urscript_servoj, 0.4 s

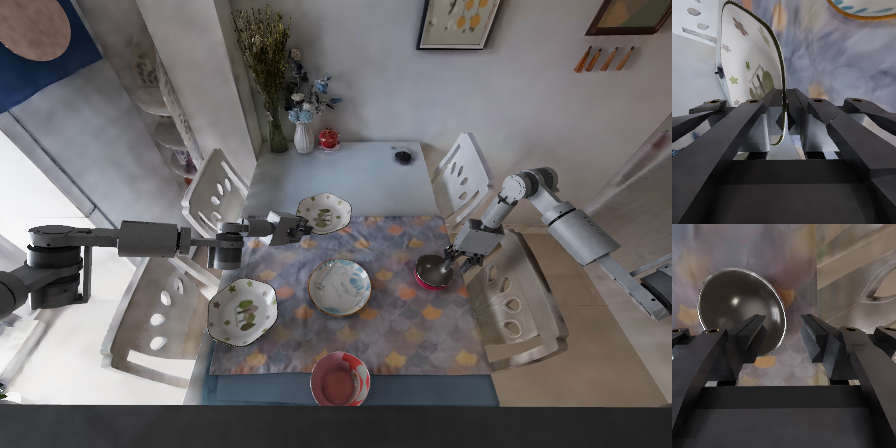R joints 133 -61 -110 -63 48 94 32, 603 -372 96, 1 9 -100, -16 -98 -9, 39. L joints 38 71 -5 -70 -14 34 21, 727 104 133, 57 -41 -71, -58 42 -70, 4. Torso joints 67. Base. Camera 106 -3 888, 65 1 -76, 1 -100 -1
servoj([2.3281, -1.0694, -1.9239, -1.0941, 0.8315, 1.6424, 0.5512]) # right
rq_move(120) # right
servoj([0.6613, 1.2373, -0.0898, -1.2300, -0.2387, 0.6015, 0.3616]) # left
rq_move(241) # left
set_torso([0.067])
set_base([0.000, 0.000, 0.0000])

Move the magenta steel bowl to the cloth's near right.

servoj([2.3158, -1.0937, -1.9402, -1.0186, 0.8193, 1.5675, 0.5175]) # right
rq_move(118) # right
rq_move(255) # left
set_base([0.000, 0.000, -0.0001])
